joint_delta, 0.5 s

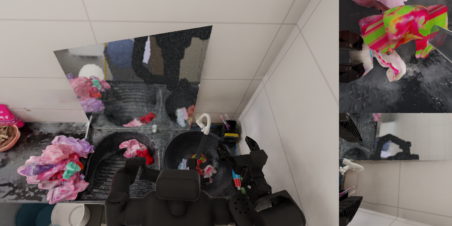R joints -90 -160 12 -158 -168 32 -8, 268 -232 481, 95 12 -28, 13 -99 1, 105. L joints 129 172 71 -95 124 -17 45, 250 -223 -138, 20 -54 -82, -6 -84 54, 20. Camera -102 47 1264, 53 -2 -85, -1 -100 2

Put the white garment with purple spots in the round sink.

L501497501499498500496544
